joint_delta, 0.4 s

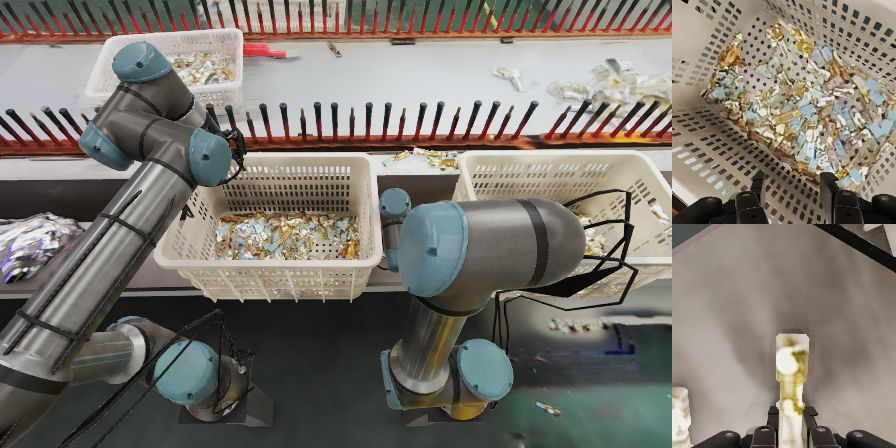R joints 94 -79 139 -164 -98 29, 429 -183 17, 24 -13 -96, 45 89 -1, 19. L joints 67 -110 105 -97 -98 -57, 403 238 371, 14 -21 -97, -53 81 -25, 45. Camera -152 -1 977, 56 0 -83, -1 -100 0

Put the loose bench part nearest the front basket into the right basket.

R503450463609482490481 L500500500500500500499
